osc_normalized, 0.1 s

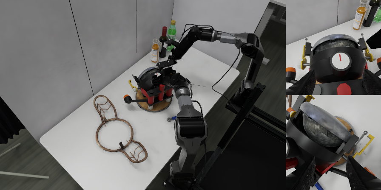R 394 -97 228, 33 40 -85, 28 -90 -32, 46. L 353 23 255, 69 -35 -63, -46 -89 -1, 69. Camera -79 637 1054, 41 -46 -79, -74 -67 0

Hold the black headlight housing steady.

[0.000, 0.000, 0.000, 0.000, 0.000, 0.000, 0.08, 0.000, 0.000, 0.000, 0.000, 0.000, 0.000, -0.40]
